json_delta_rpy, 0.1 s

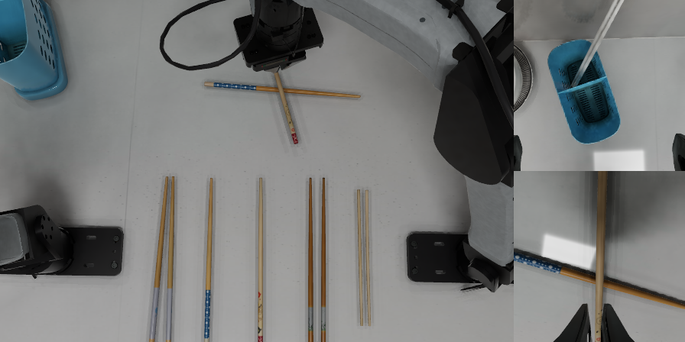R 272 -13 69, -6 -1 -100, 31 -95 -1, 11. L 278 352 294, 45 -2 -89, -2 -100 1, 98. Camera -2 6 712, 18 1 -98, 2 -100 -1

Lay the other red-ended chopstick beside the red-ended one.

{"right": {"position": {"x": -0.1, "y": -0.2, "z": -0.7}, "rotation": {"roll": 0.0, "pitch": 0.2, "yaw": -0.1}}}
